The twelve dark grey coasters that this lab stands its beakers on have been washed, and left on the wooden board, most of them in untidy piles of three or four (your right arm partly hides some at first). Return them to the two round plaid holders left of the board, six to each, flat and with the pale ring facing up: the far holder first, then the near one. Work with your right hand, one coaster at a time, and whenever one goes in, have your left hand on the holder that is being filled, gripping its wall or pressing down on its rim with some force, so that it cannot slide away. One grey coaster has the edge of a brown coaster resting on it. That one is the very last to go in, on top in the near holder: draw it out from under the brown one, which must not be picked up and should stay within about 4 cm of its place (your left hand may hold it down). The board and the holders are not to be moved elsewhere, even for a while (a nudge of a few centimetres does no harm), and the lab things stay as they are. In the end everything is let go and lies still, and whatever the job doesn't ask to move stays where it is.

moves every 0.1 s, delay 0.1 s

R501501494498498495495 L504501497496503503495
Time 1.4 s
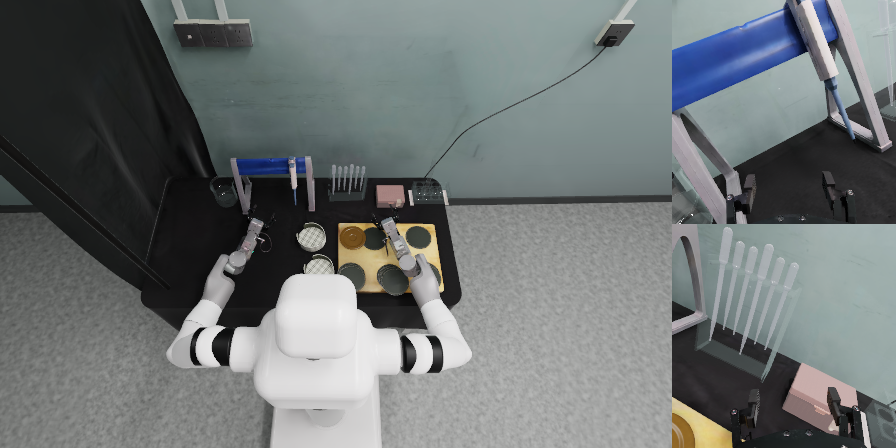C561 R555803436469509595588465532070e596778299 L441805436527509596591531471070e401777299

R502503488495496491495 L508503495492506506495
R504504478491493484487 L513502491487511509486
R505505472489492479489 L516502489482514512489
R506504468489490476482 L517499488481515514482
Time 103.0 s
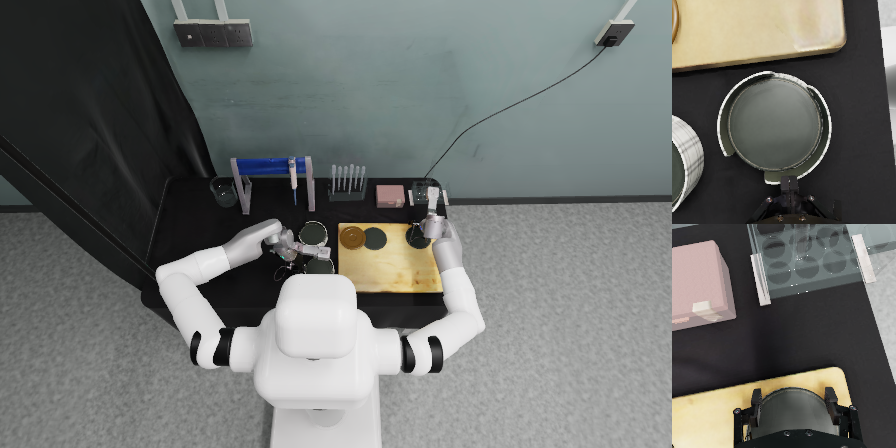C561 R597821431509585552599500484065e604763318 L481823380528596498492501400000e396744340

R500513504
R500505497
R498502492e508496494
R498500488e511496490
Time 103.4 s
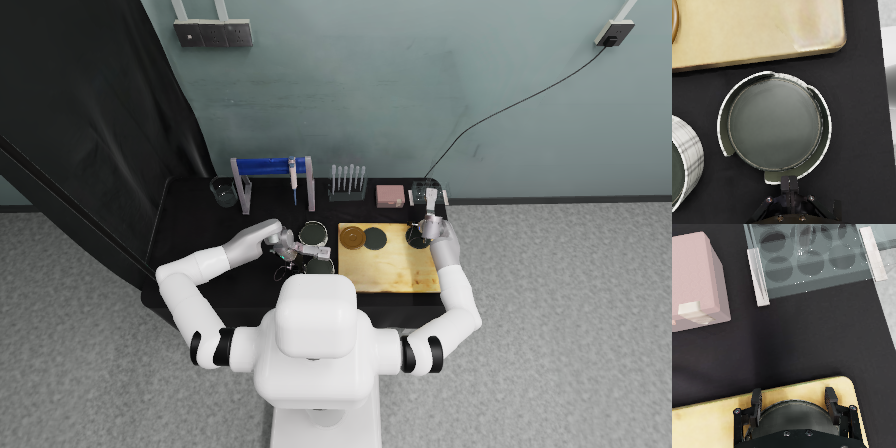C561 R597826432508585552599501483065e603763320 L481823380528596498492501400000e396744340

R500501486
R498501482
R498501478
R497501473
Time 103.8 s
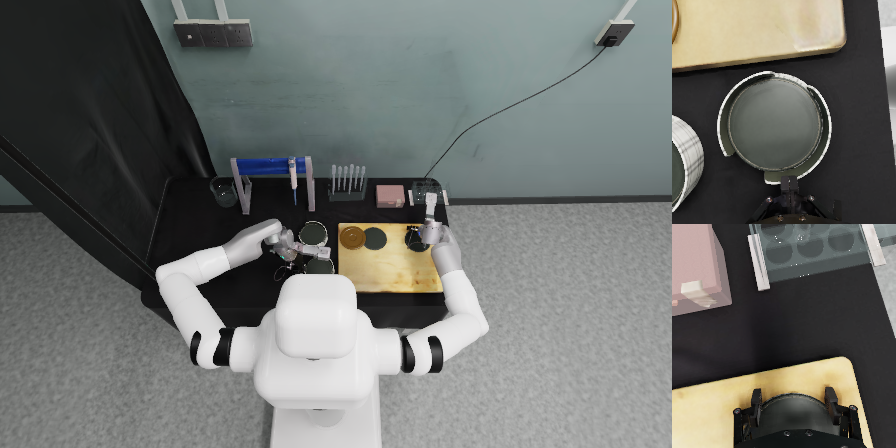C561 R596825426509585552599500483065e607762315 L481823380528596498492501400000e396744340

R496502470
R496502469
R496501468
R496501468
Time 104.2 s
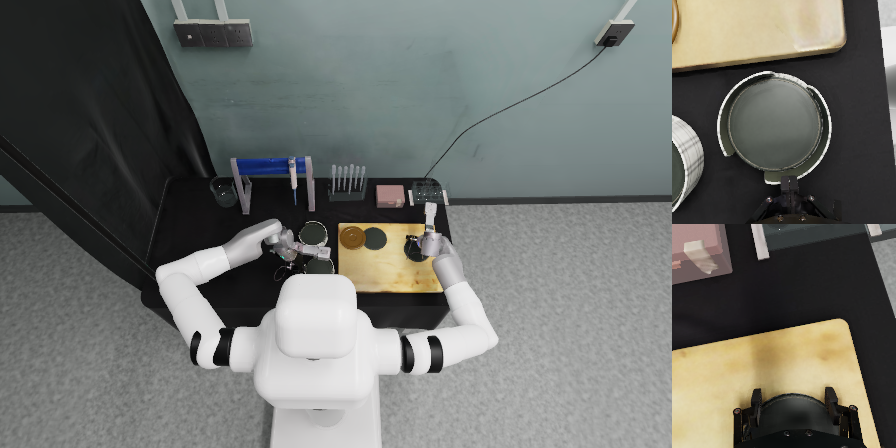C561 R594826416508585552599500483065e611762307 L481823380528596498492501400000e396744340

R496501468
R496501468
R497501469
R496502468
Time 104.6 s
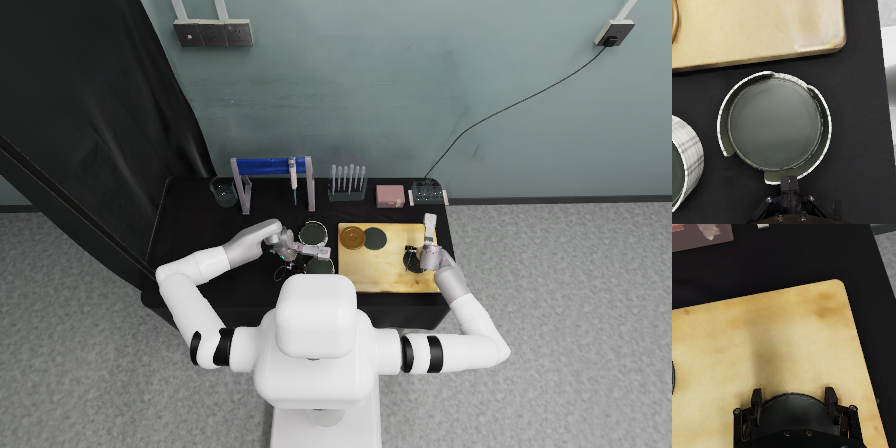C561 R592825403508585552599500483065e616759296 L481823380528596498492501400000e396744340

R496501468
R496502468e514477483
R496501469e513475485
R497502471
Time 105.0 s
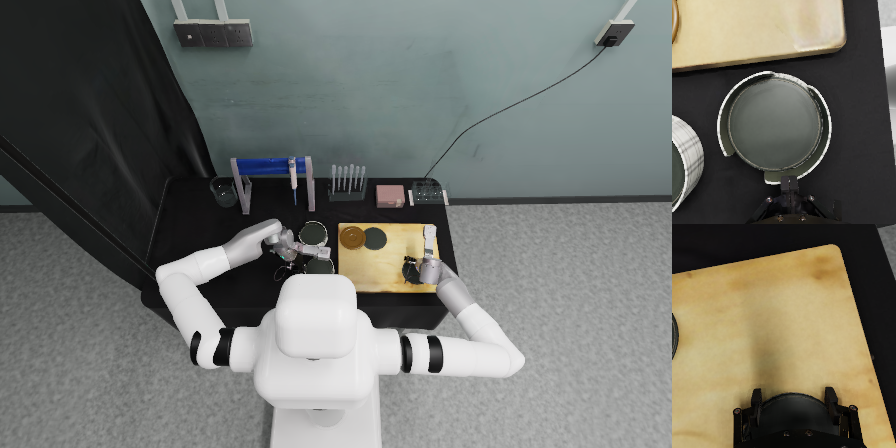C561 R590825391508585553599501483065e621752289 L481823380528596498492501400000e396744340

R496502474
R497501479
R498501483
R499498490
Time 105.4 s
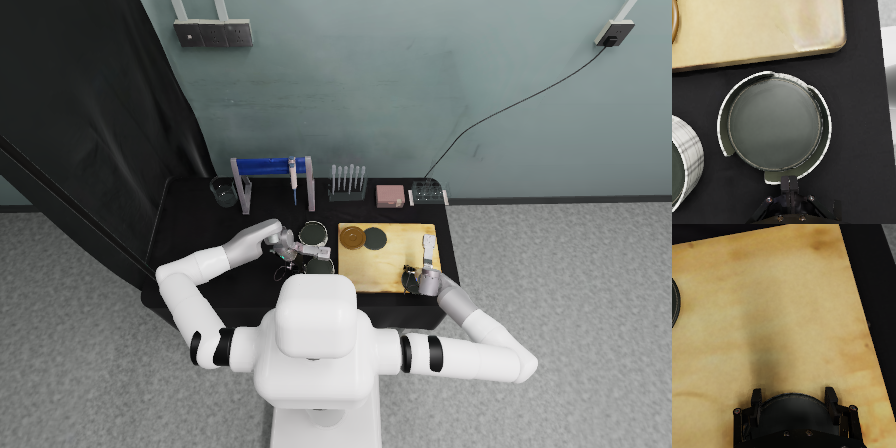C561 R589826383509585552599500483066e624744285 L481823380528596498492501400000e396744340

R499494495
R499484495
R499477492
R500484494
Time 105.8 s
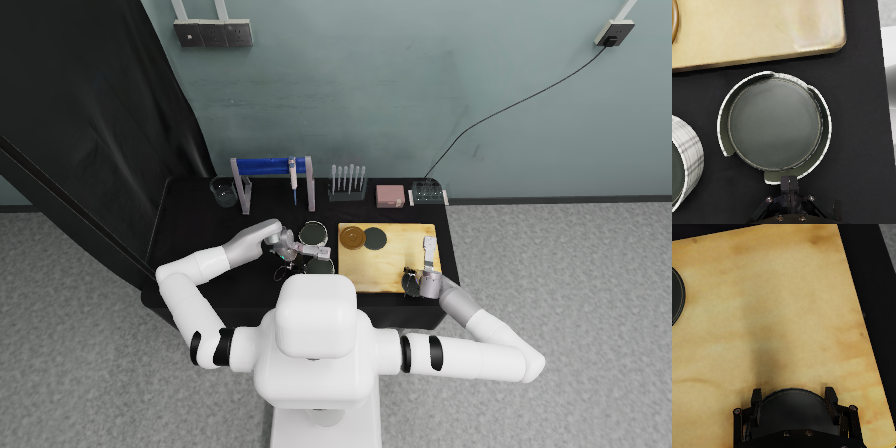C561 R588823380508585552599501483065e626739285 L481823380528596498492501400000e396744340

R500495497
hold
hold
hold
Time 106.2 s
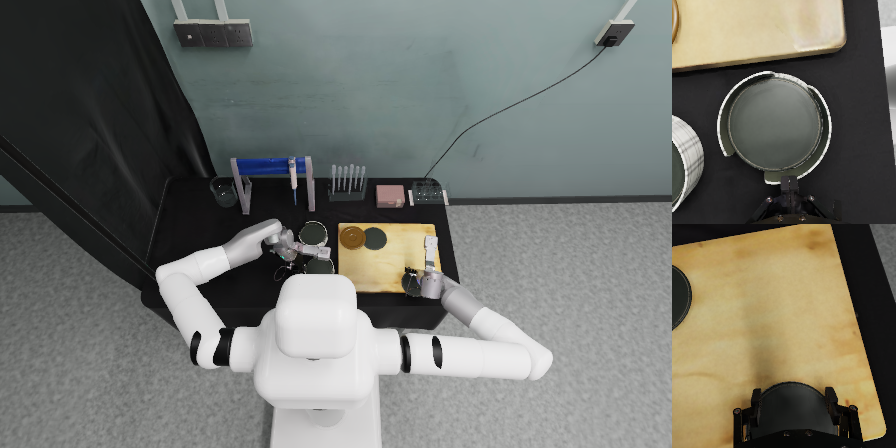C561 R588819379509585552599500483065e627732286 L481823380528596498492501400000e396744340

R500499497502495495500
R500500494503491491500
R499502487504485486492
R499502483506481482492
R498503479505479479489
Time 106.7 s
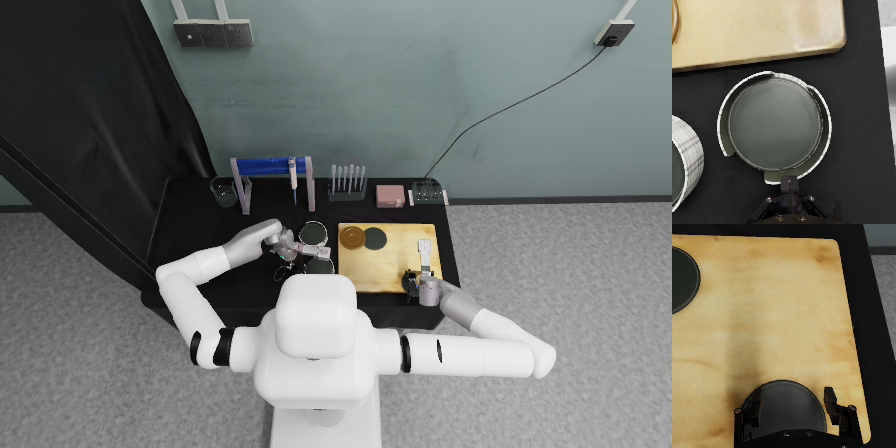C561 R589818377514579560599484499061e628728286 L481823380528596498492501400000e396744340

R498504477505478478493
R498504477505478478490
R499505477505478478493
R499505477505478478489
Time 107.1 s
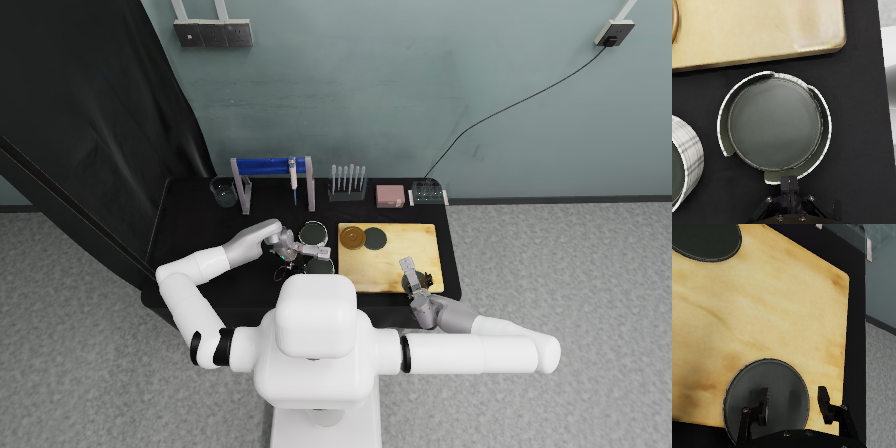C561 R588817371517569570587456522051e628723288 L481823380528596498492501400000e396744340

R500505477505479478493
R501505477505479478489
R502505478506479478493
R502505478506478478490
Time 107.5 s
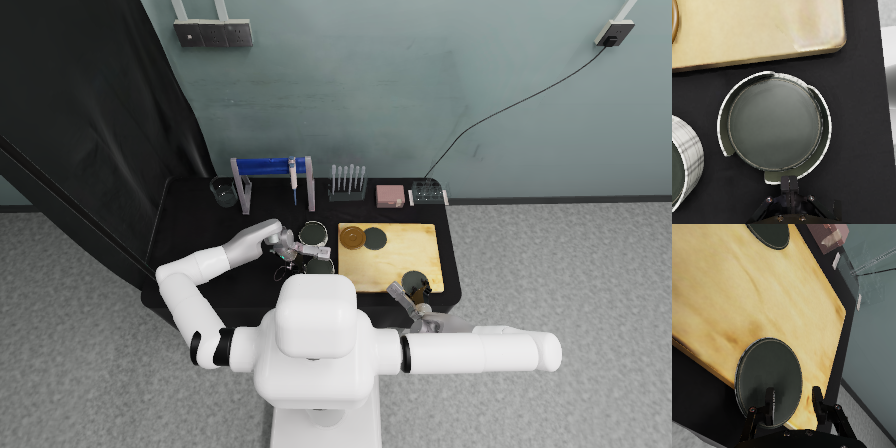C561 R587817363512555583553426541037e628722288 L481823380528596498492501400000e396744340

R502506478505479478493
R503505479505480478490
R502504481505481480493
R502504485504486485494
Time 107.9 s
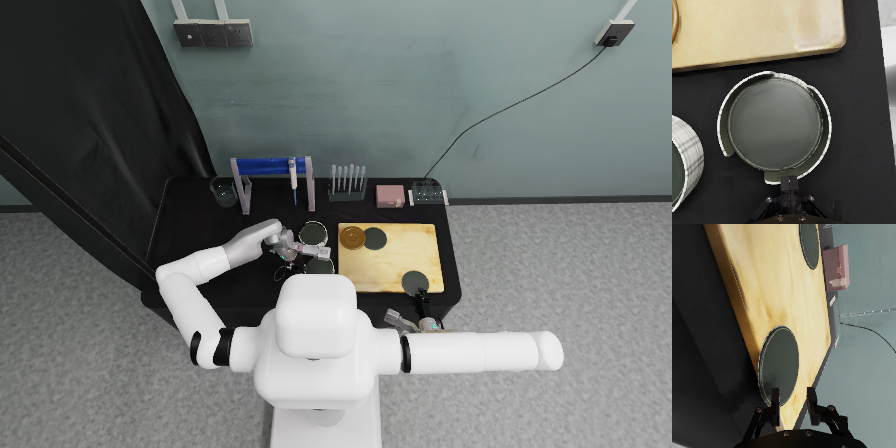C561 R587818356501544590514411544026e628721288 L481823380528596498492501400000e396744340

R503503490502491490500
R502502495501496495500
R501501498
hold
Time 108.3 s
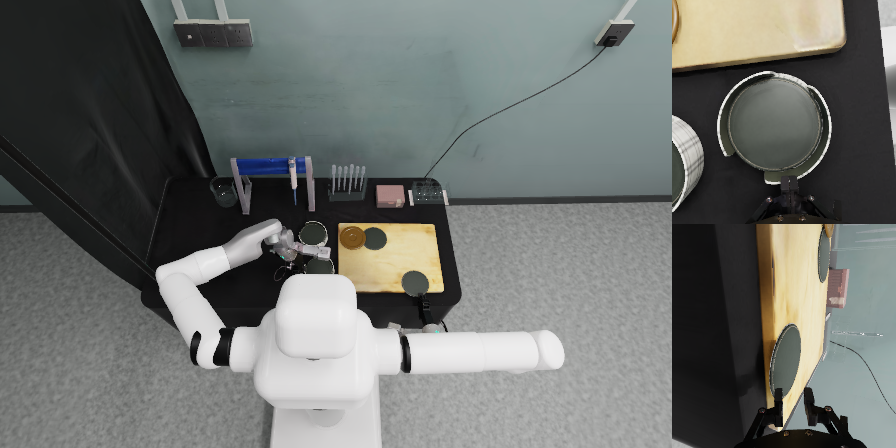C561 R587818353496542591498409542022e628721288 L481823380528596498492501400000e396744340

hold
hold
R501510502
R501520505
R501519507
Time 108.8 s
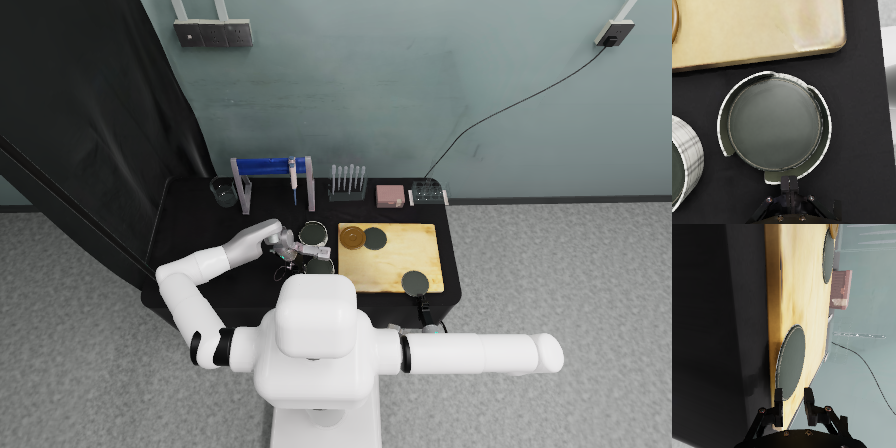C561 R587821353495543590497410542022e628723286 L481823380528596498492501400000e396744340

R501512508
R500506511
R500503513
R499500514
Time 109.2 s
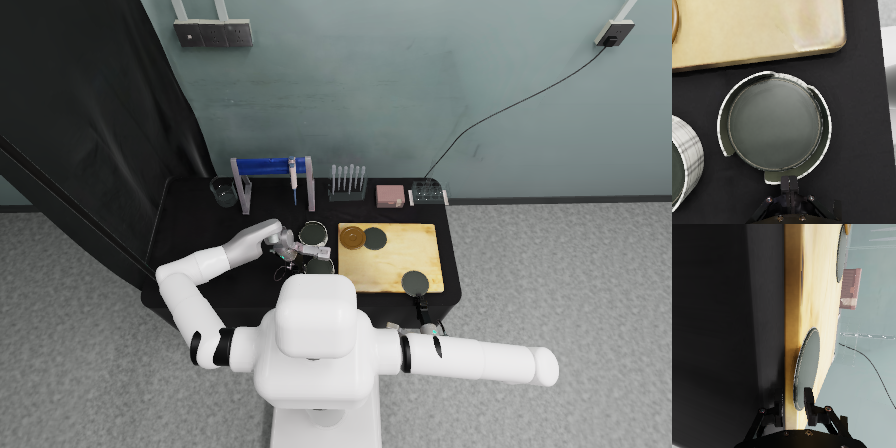C561 R587826356496543590498410543022e627730281 L481823380528596498492501400000e396744340

R499500513
R499499508500500500478
R500499504500500500478
R500499502500500500488
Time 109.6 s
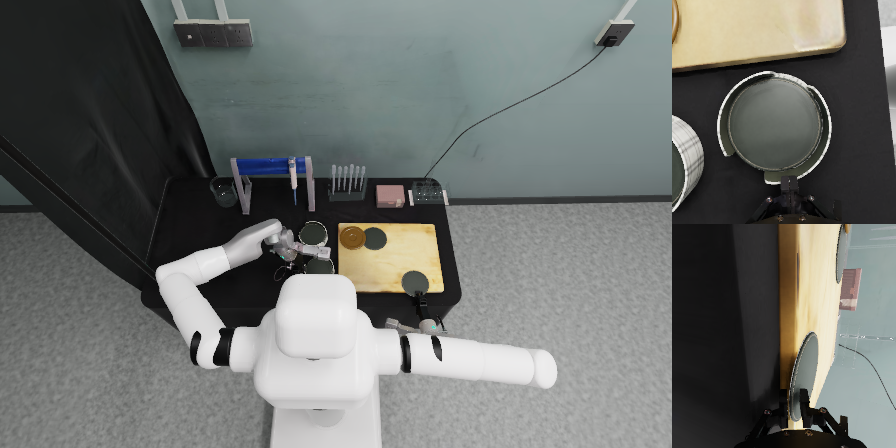C561 R587827359496543590498410543012e627731280 L481823380528596498492501400000e396744340

R500499501500500500493
R500490501500500500493
R500481501500500500493
R498467502509499501494
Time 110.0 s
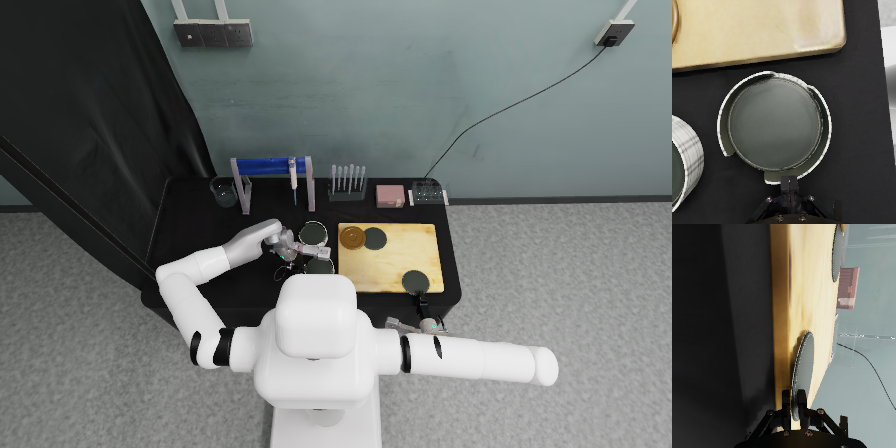C561 R587824359496542590498409542007e627729282 L481823380528596498492501400000e396744340

R497457502517499501495
R474470503512492501500
R452483506505484500500
R440490509502481500500
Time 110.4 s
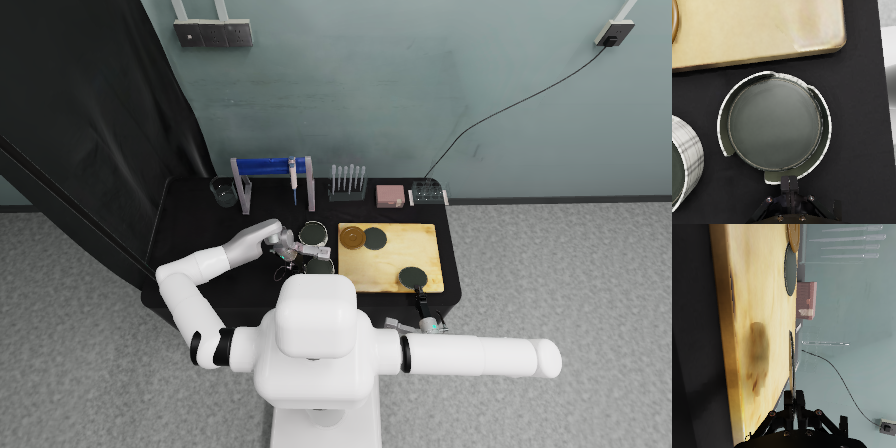C561 R580811361488528595495404527004e628726285 L481823380528596498492501400000e396744340

R436494511500480500497
R434495512499479500497
R434494513499479500497
R434494513499479500497
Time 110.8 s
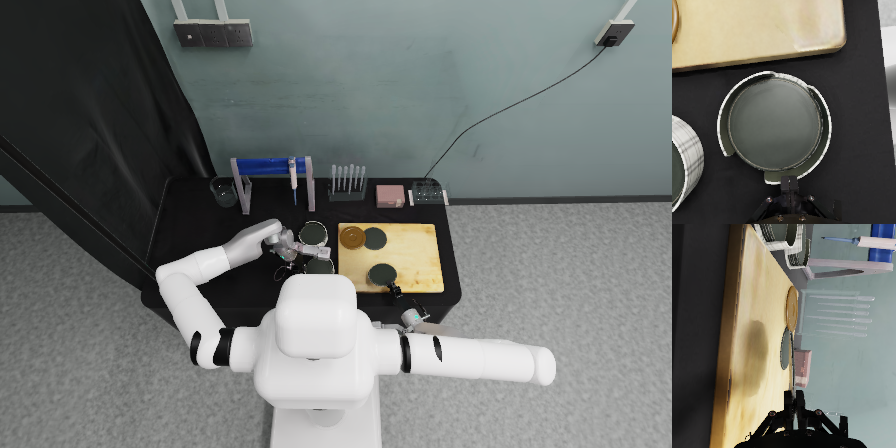C561 R554810364460530586486405526004e627732282 L481823380528596498492501400000e396744340

R434493514499480500497
R434493514500480500497
R434493514500479500497
R438494514499480500497
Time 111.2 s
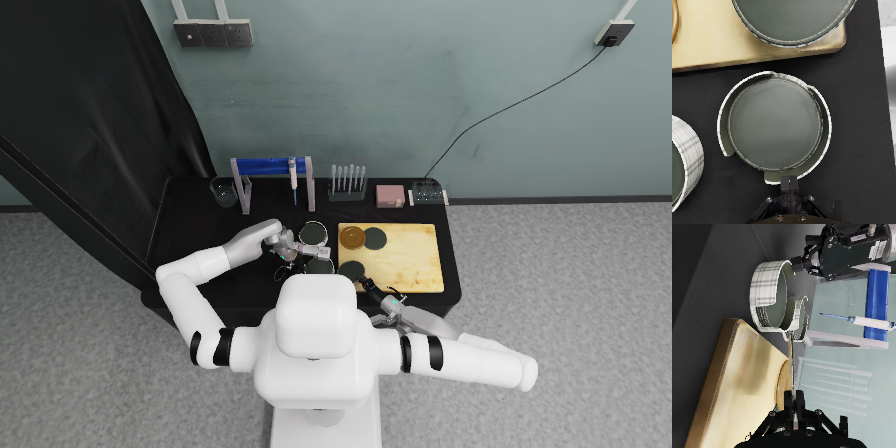C561 R530810368439533572478406525004e624744280 L481823380528596498492501400000e396744340

R441493515500482500497
R457498514499489498497
R472502514498496496497
R487502508499499497497
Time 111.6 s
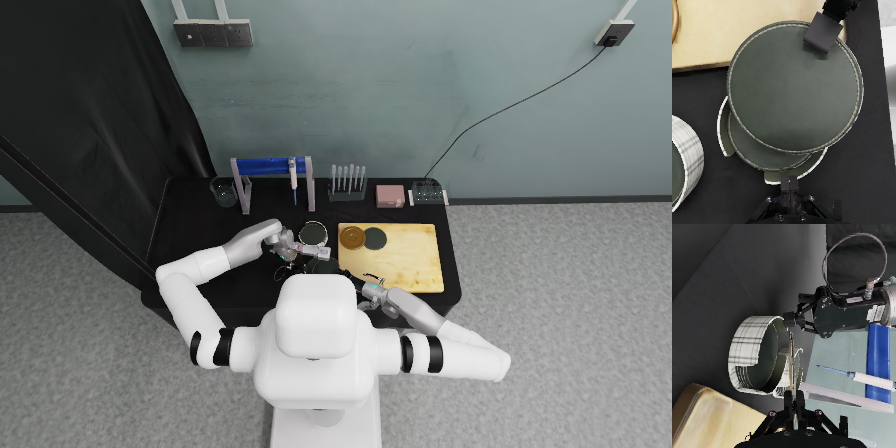C561 R507810373425538554469407522004e615761288 L481823380528596498492501400000e396744340

R494498503
hold
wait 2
R496505503 L499502499
R493510505 L499504499
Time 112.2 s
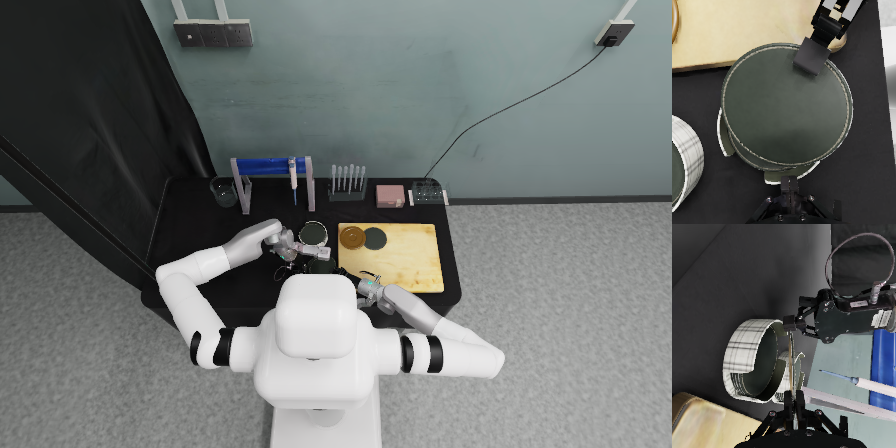C561 R505811375425539553468408522004e613764290 L481823380528596498492501400000e396744340

R492513505 L499505499
R491512505 L499505499
R493510504 L499505499
R494507503 L499505499
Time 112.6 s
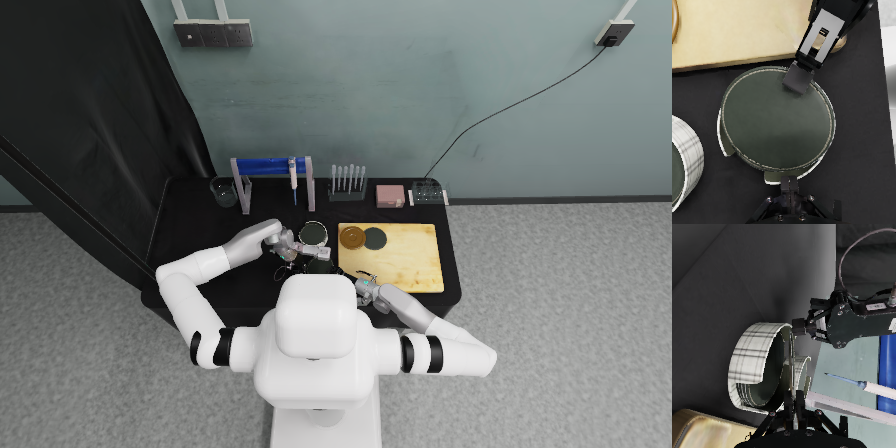C561 R502815377425539553467408522004e610768291 L481824380528596498492501400000e396744340

R497504502500499501514 L499505499
R498501501500499501512 L499505499
R500500500500500500510 L499505499
R500499499 L499505499
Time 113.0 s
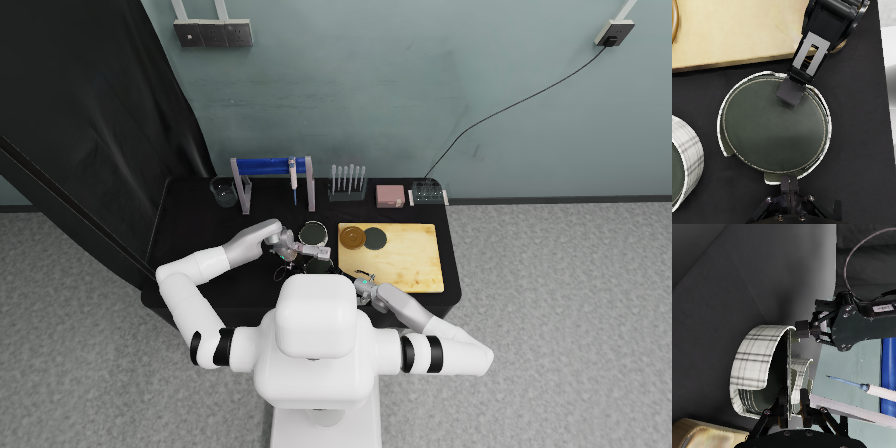C561 R501817377424539553468408522013e608769292 L481824380528596498492501400000e396744340

R508499494 L499505499
R517500489 L499505499
R526490485499501501500 L499505499
R529480483498502501500 L499505499
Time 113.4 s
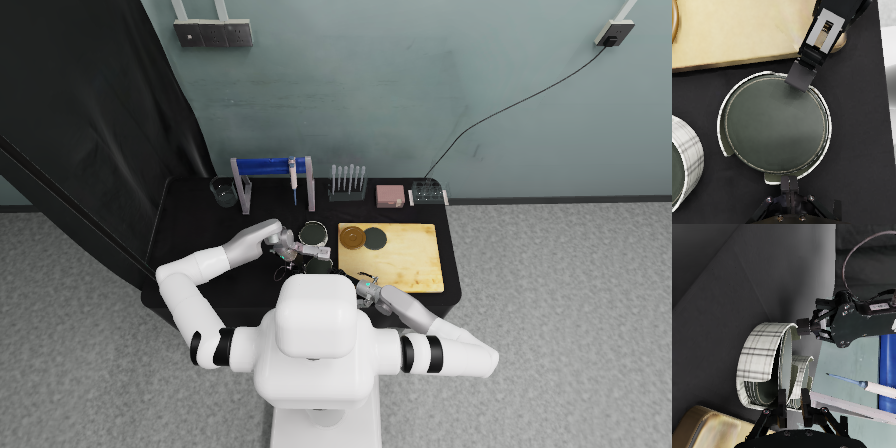C561 R505816374424538553469408522015e611766290 L481824380528596498492501400000e396744340

R526484495490509506506 L499505499
R521493507482515512506 L499505499
R518500514480518515508 L499505499
R517502515481518514505 L499505499
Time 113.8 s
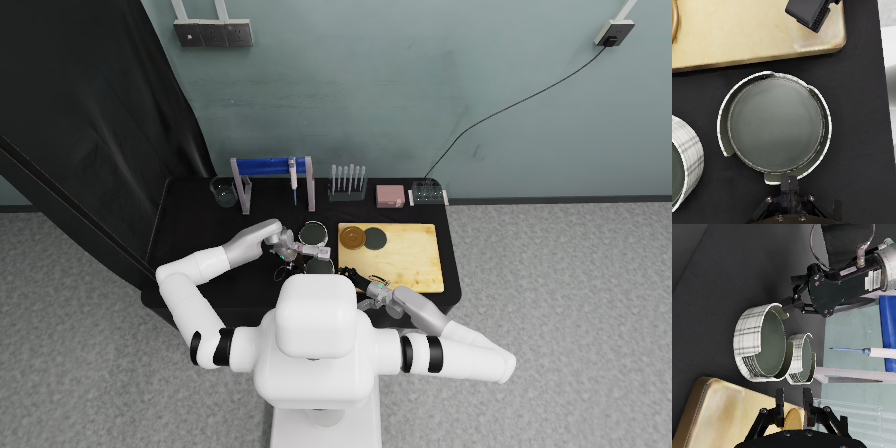C561 R514811374428538557486410542020e617758286 L481824380528596498492501400000e396744340

R517503516480518514507 L499505499
R517502516480518514505 L499505499
R518502518480519513508 L499505499
R518502518480520513506 L499505499
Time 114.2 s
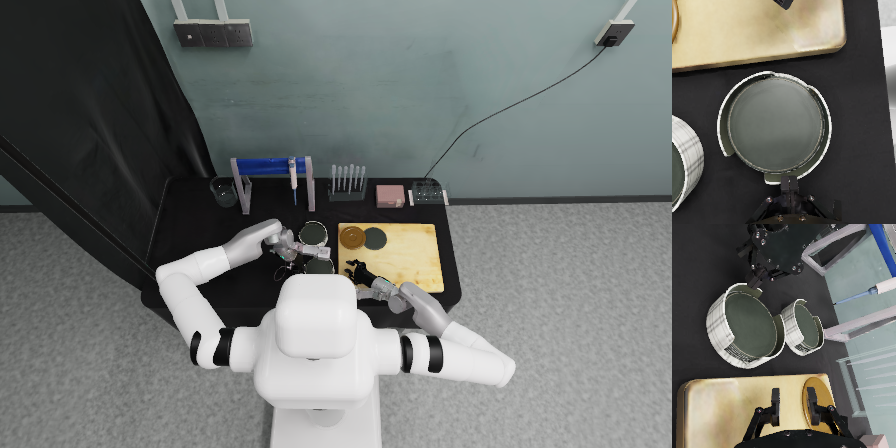C561 R520812380434541563514424563028e617759284 L481824380528596498492501400000e396744340

R519501519481520512509e491512492 L499505499
R519501519481520511506 L499505499
R521500521480521510509 L499505499
R521500522480521509507 L499505499
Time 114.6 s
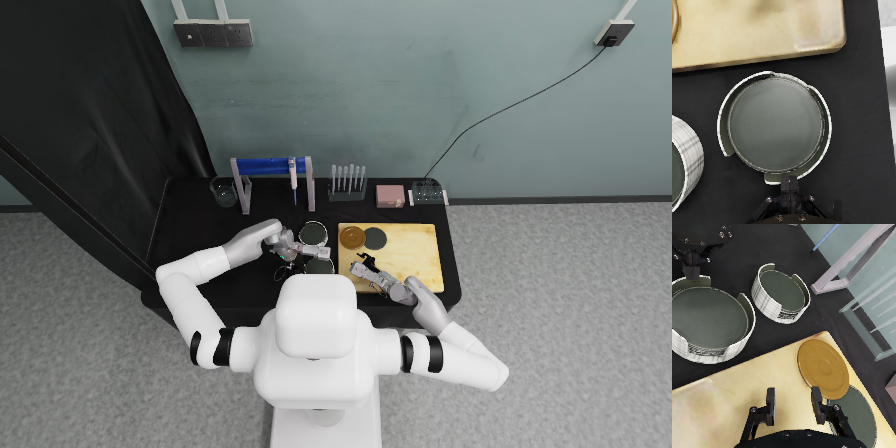C561 R530814388447551568550454573038e613764282 L481824380528596498492501400000e396744340

R522498525481522507511 L499505499
R523498527481522506508 L499505499
R525498529481522505511 L499505499
R526498531481522504508 L499505499
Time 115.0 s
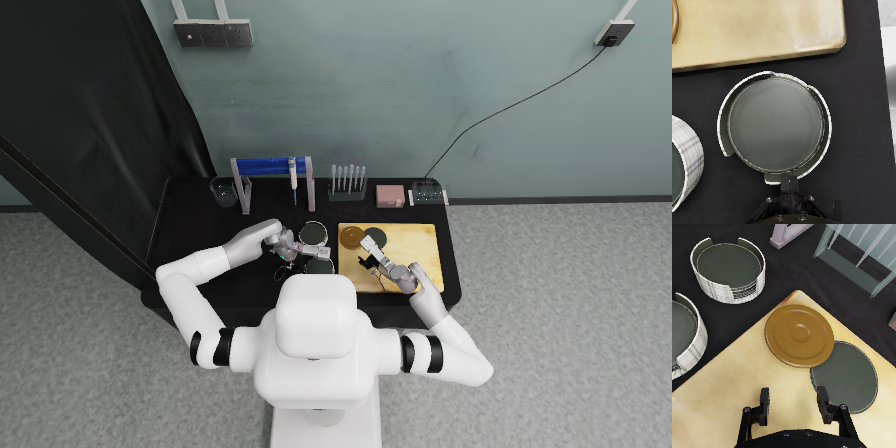C561 R540816396463567564575481563051e606772287 L481824380528596498492501400000e396744340

R523497529483520502510 L499502499
R521496526485517501507 L499500499
R517496522488514501508e508482541
R517497519490511499505
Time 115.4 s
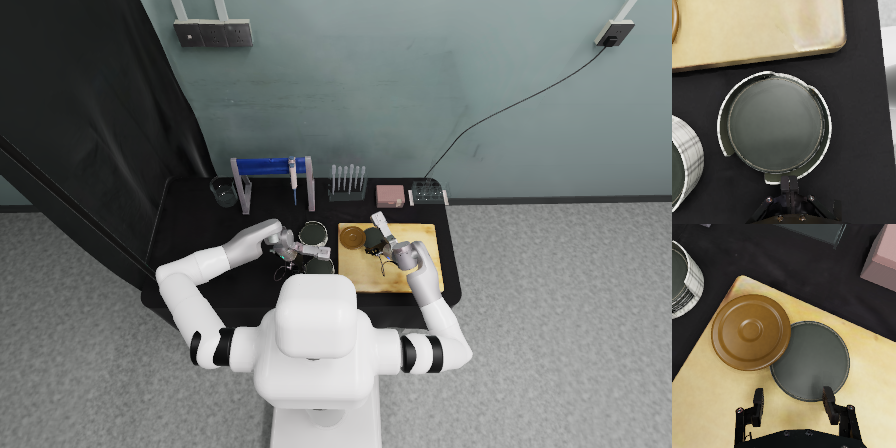C561 R548816405475581553590499544062e598777300 L481824380528596498492501400000e396744340

R513499511494506497500e515478525
R508498507499502497500e507489511
R501499502
hold
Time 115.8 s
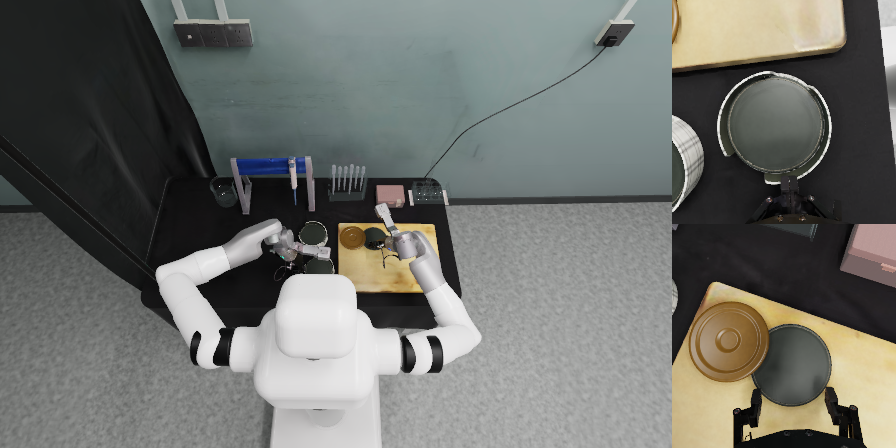C561 R552816409481585549593500537066e602770309 L481823380528596498492501400000e396744340

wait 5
R496501509500500500494
R492502518500500500494
R485503532500499501483e491490532
R481503542500499501486e487485541
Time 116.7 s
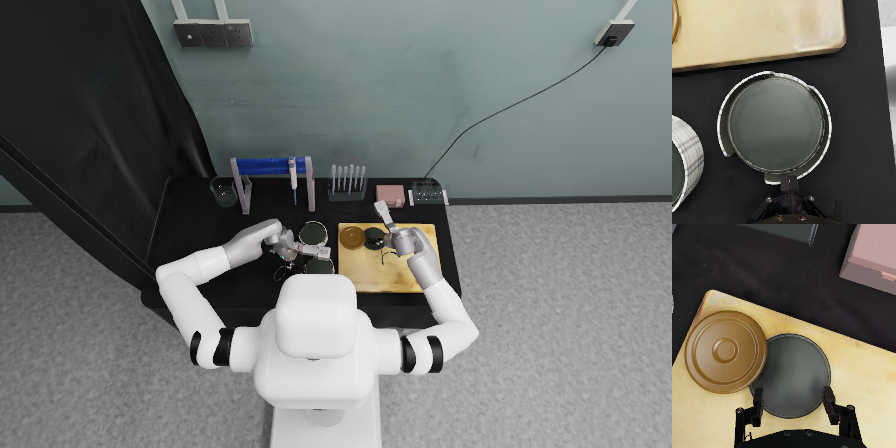C561 R550817414480585549593500537059e600770313 L481823380528596498492501400000e396744340

R483506545501500499481
R481509542501500499487
R487515526500500500491
R493517513e495490514
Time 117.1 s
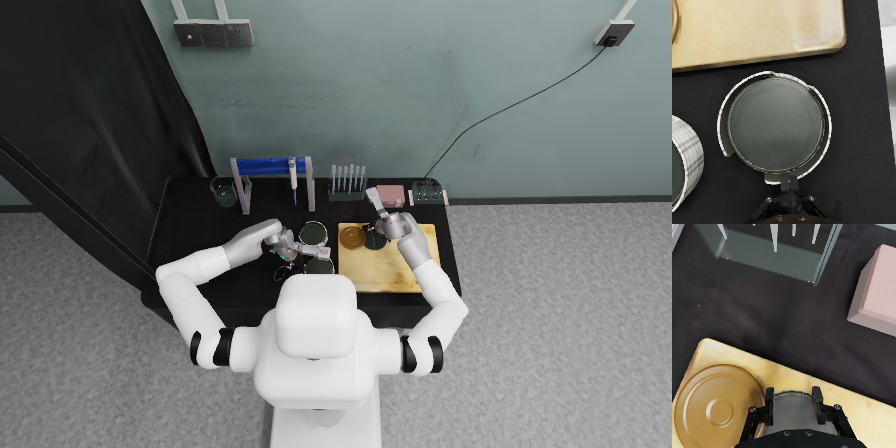C561 R544820430480585550593500537038e594766327 L481823380528596498492501400000e396744340

R499515504e502491507
R502510501
R502504497
R502502492
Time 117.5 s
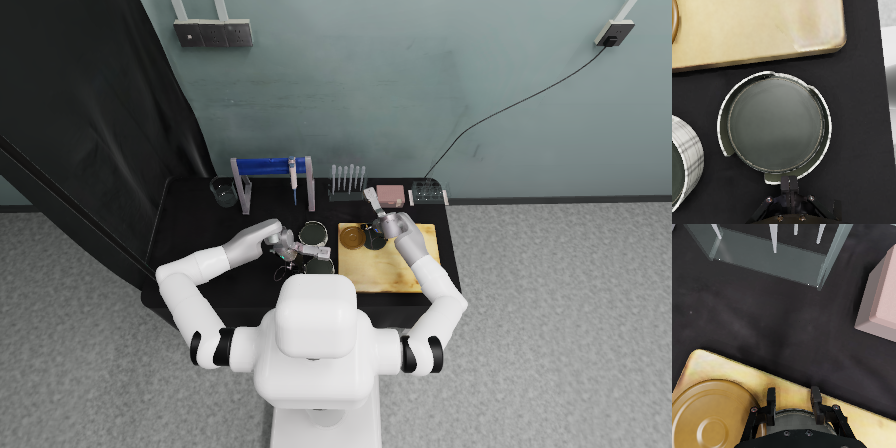C561 R543825432480585550593500537036e593763330 L481823380528596498492501400000e396744340

R504501489
R505501487e513495493
R507501483e517494491
R509501480
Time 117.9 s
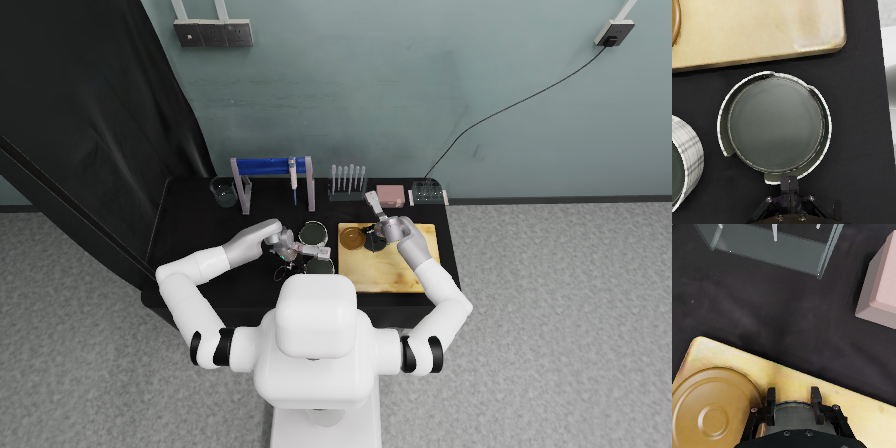C561 R545825428480584550593500537036e597763327 L481823380528596498492501400000e396744340

R509501476
R510502474
R511502473
R510502473e520491482
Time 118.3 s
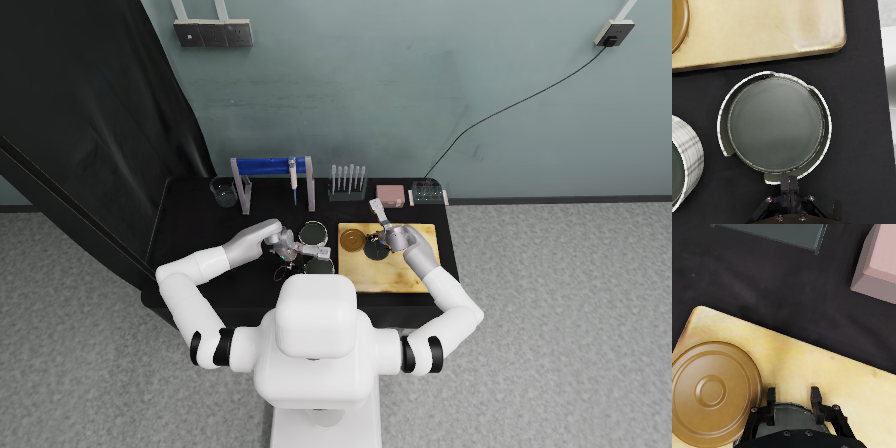C561 R548825419480584550593500537036e604762320 L481823380528596498492501400000e396744340

R509501475e519489484
R510501477
R507502481
R505502484
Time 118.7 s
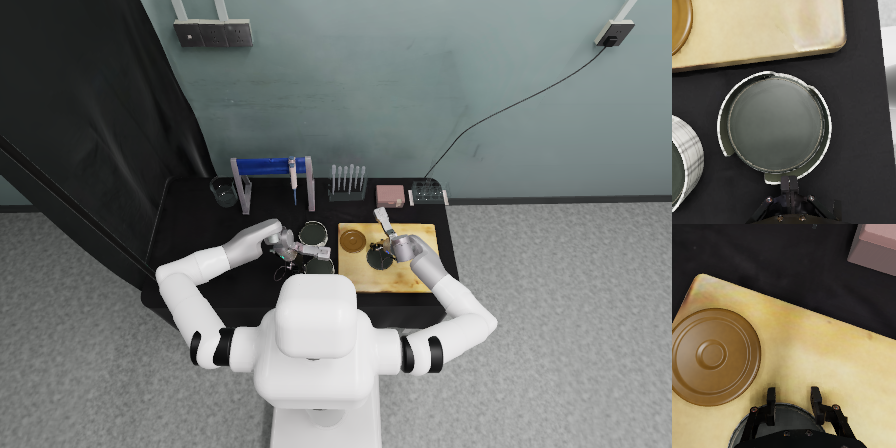C561 R552825410480584550593500537036e610759314 L481823380528596498492501400000e396744340

R502501491
R501501496
hold
hold
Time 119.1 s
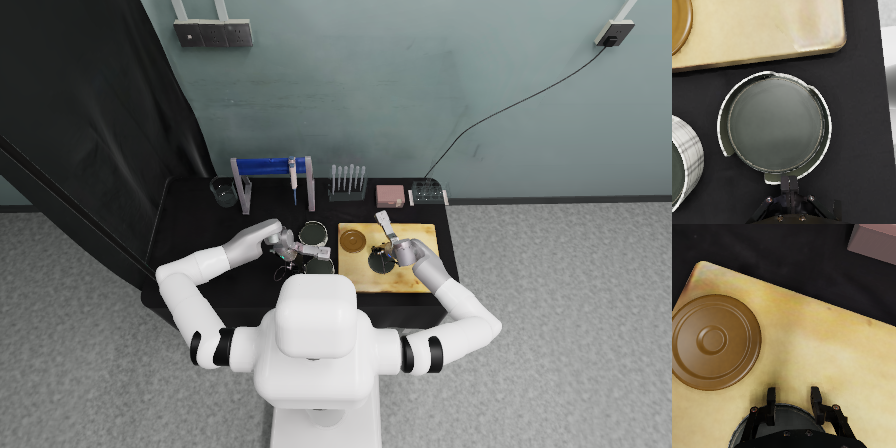C561 R553825407481585550593500537036e612757311 L481823380528596498492501400000e396744340

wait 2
R501500495
R503500491
R506500485
R508500481
R510501476
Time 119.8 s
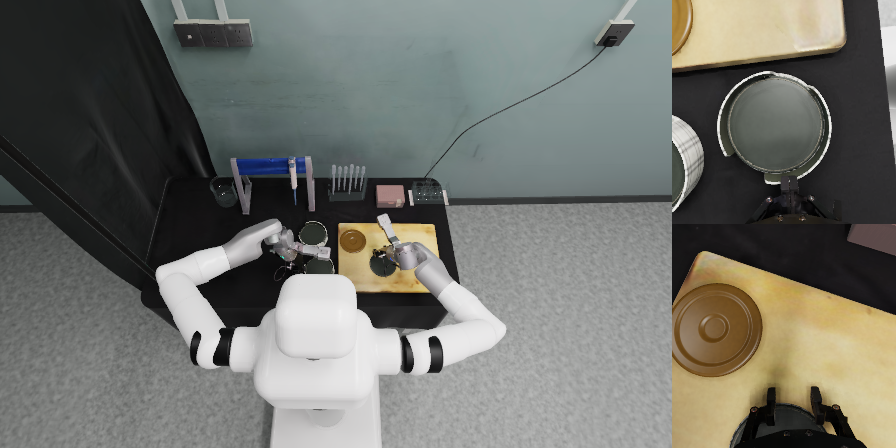C561 R555825402480585550593500537036e615755308 L481823380528596498492501400000e396744340

R512501473
R513501471
R513501471
R511501473
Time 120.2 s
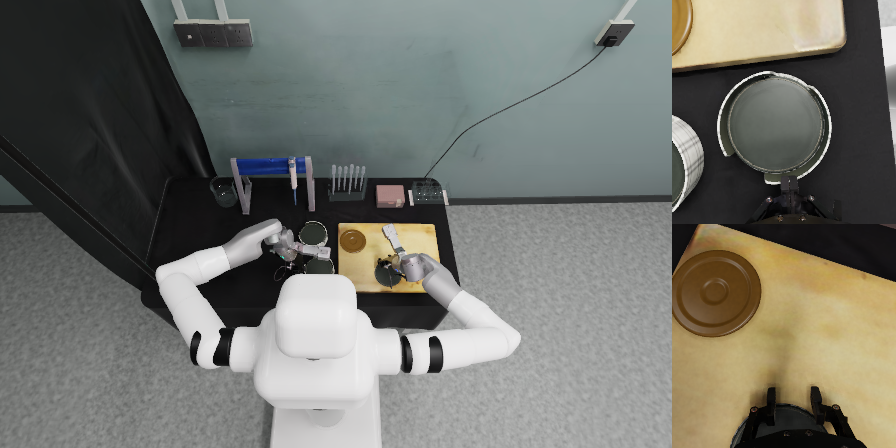C561 R559825392480584550593500537036e620749300 L481823380528596498492501400000e396744340

R509501476
R507501480
R506500483
R504497490
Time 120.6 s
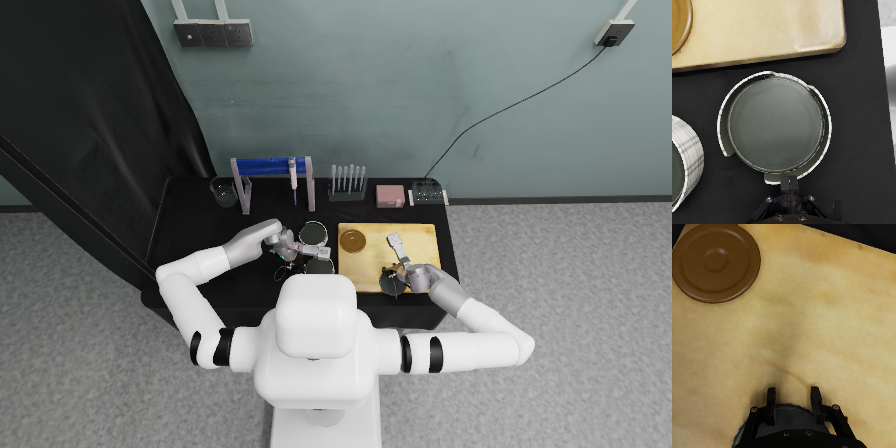C561 R562825384481584550593500537036e624742295 L481823380528596498492501400000e396744340

R501494495
R503485492500500500530
R506478486500500500530
R506484490500499499521
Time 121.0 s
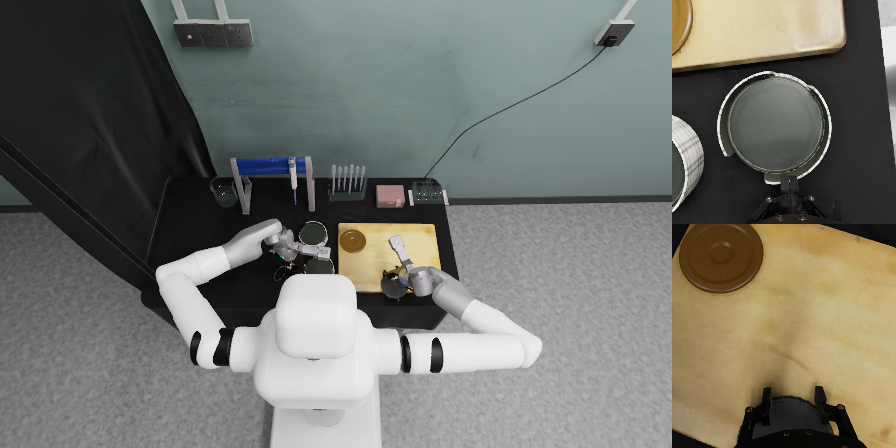C561 R563823380480585549593500537045e626738293 L481823380528596498492501400000e396744340

R502494497500499499505
R499500500
R499500500
R500499500
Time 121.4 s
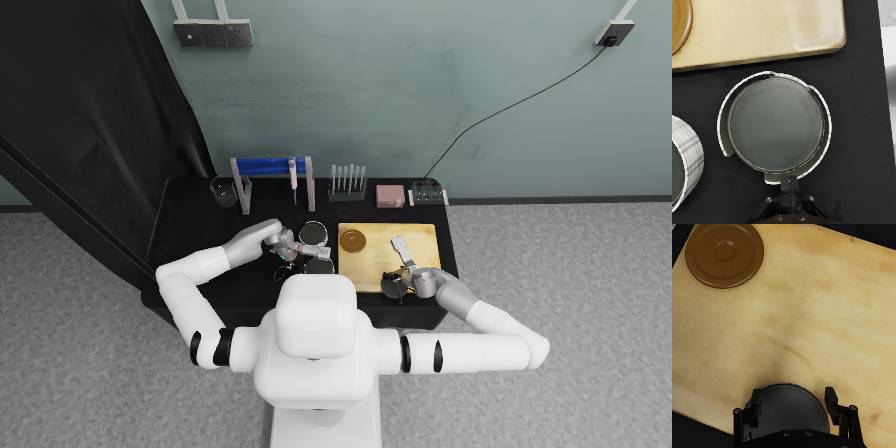C561 R565819378480585549593500537065e627732292 L481823380528596498492501400000e396744340

R500499497503497496500
R501500494506494492500
R500501486510489488491
R501501481512486484491
R500503476512485481487
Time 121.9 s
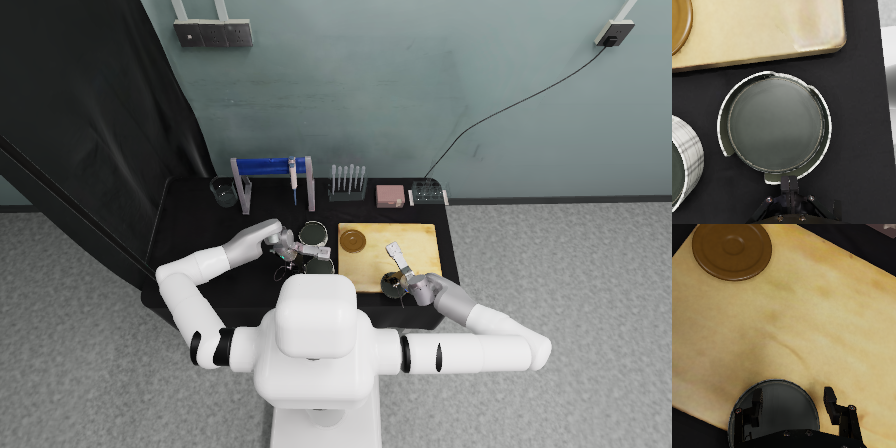C561 R565818377486582556588485545063e627730291 L481823380528596498492501400000e396744340

R500503476513484480492
R499504475513484480489
R501505474513485480492
R500505473512485480488
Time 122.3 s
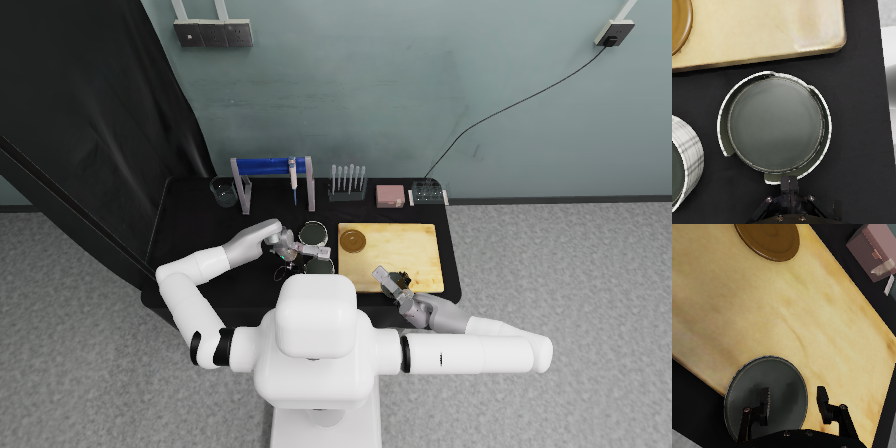C561 R566817370495571570567450555049e628729289 L481823380528596498492501400000e396744340

R500505472512485479491
R501505472512485479488
R502507471512486479492
R502506474511487480489
